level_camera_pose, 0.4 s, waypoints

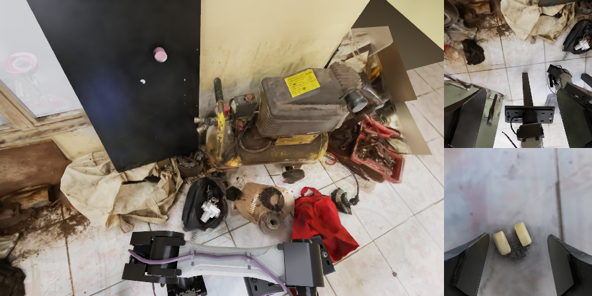R 14 982 -72, 20 70 -69, -96 -1 -28, 72. L -332 245 145, -13 88 45, 96 0 28, 87. Camera 1014, 13 87 47, 99 -14 0
R503745232520570431404499472072 L417561286487588545596500528087

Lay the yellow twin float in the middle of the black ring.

R505748233522571433405501470072
